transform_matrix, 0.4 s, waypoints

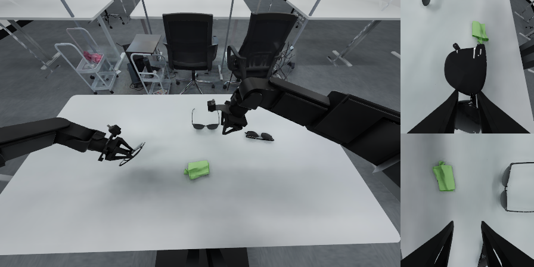R 477 -73 190, -12 29 -95, 99 1 -12, 45. L 400 319 103, -10 -76 -64, -91 -19 37, 29. Base. Camera 219 27 590, 50 -1 -87, 0 -100 1
right matrix: 0.026 0.992 -0.122 0.477 0.957 0.010 0.290 -0.073 0.289 -0.125 -0.949 0.190; gripper: 0.045
left matrix: 0.406 -0.908 -0.103 0.400 -0.624 -0.193 -0.758 0.319 0.668 0.372 -0.645 0.103; gripper: 0.029
base: 0.000 0.000 0.000

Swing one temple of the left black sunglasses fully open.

right matrix: 0.152 0.976 -0.159 0.480 0.958 -0.106 0.265 -0.062 0.242 -0.192 -0.951 0.195
left matrix: 0.573 -0.818 0.051 0.415 -0.411 -0.341 -0.845 0.291 0.709 0.464 -0.532 0.109; gripper: 0.025
